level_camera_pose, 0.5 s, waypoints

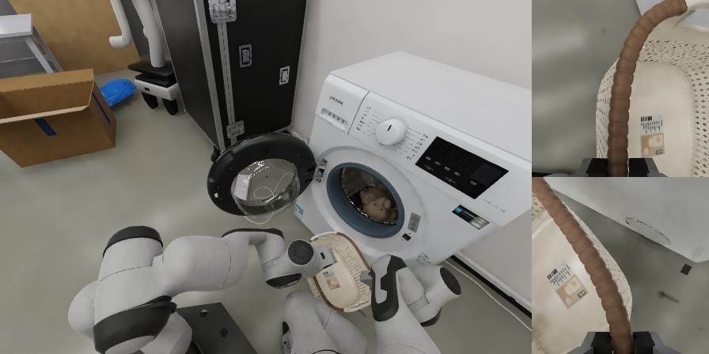R 436 853 225, -26 95 16, 89 30 -36, 12. L 198 837 293, 30 94 16, 91 -34 25, 13. Camera 1105, 2 73 68, 100 -3 0
R609713306474595516589530464012 L549709323530594516591466525013

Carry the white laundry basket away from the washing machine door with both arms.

R613728303472595515588532465000 L553728322530594514591468525000
